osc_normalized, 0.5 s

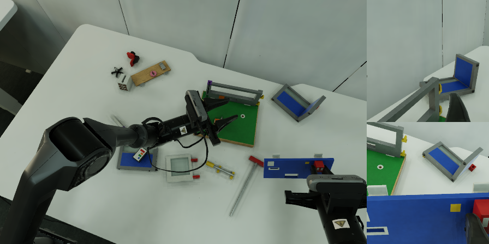R 357 -254 210, 86 10 -50, 25 -94 24, 16. L 482 -30 144, 61 -79 2, -79 -61 -2, 47. Camera 164 -1 733, 38 13 -92, 31 -95 0

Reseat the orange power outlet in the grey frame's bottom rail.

[0.000, 0.000, 0.000, 0.000, 0.000, 0.000, 1.00, -0.093, 0.282, -0.284, 0.289, 0.127, -0.454, 0.03]
